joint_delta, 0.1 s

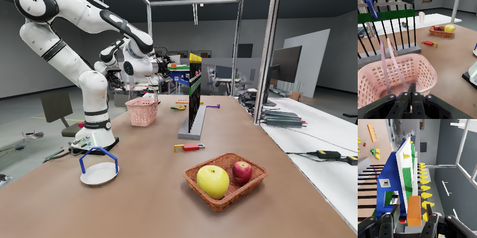R joints 47 -41 -12 -165 141 142 115, 350 -178 434, 48 88 0, 0 0 100, 52. L joints -100 19 -17 -115 72 107 -129, -44 -97 267, 78 -37 -50, -43 -90 0, 0. Camera 556 -1301 454, -14 94 -32, 99 14 0

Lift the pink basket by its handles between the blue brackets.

R499512502507504491493460
